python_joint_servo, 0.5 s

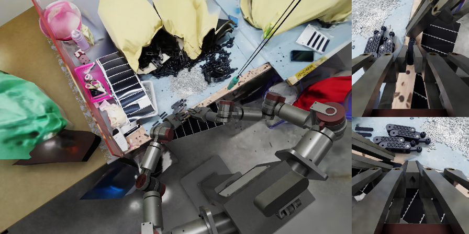R joints 144 -88 -133 -68 15 78 42, 489 -89 39, 56 15 -82, 25 -97 0, 0. L joints 31 99 -33 -33 -71 42 44, 487 -37 39, 15 -65 -74, -99 -16 -6, 10. Camera 187 220 1406, 22 -15 -96, -55 -84 0
right.servo_j([2.521, -1.539, -2.320, -1.183, 0.270, 1.370, 0.733])
right.gripper.move(0.000)
left.servo_j([0.545, 1.727, -0.579, -0.577, -1.237, 0.739, 0.769])
left.gripper.move(0.010)

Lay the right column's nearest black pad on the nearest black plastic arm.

right.servo_j([2.519, -1.537, -2.318, -1.187, 0.270, 1.371, 0.732])
left.servo_j([0.541, 1.725, -0.565, -0.586, -1.231, 0.739, 0.746])
left.gripper.move(0.023)
